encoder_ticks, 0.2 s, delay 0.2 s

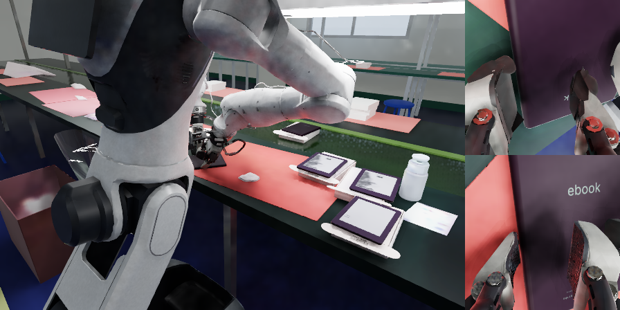R joints -26 -65 -15 -103 -83 -36 24, 212 85 21, -11 54 -84, 58 72 38, 40. L joints -18 -66 65 -102 -40 -5 -20, 260 153 22, -22 -31 -93, -52 -77 38, 39. Camera -421 -605 460, 69 60 -40, 66 -76 0
1758,1311,1881,871,1103,1636,2319,40,1842,1298,2793,884,1590,1994,1816,39

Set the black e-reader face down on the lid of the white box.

1762,1310,1887,864,1111,1636,2327,38,1831,1301,2790,872,1586,1991,1812,38
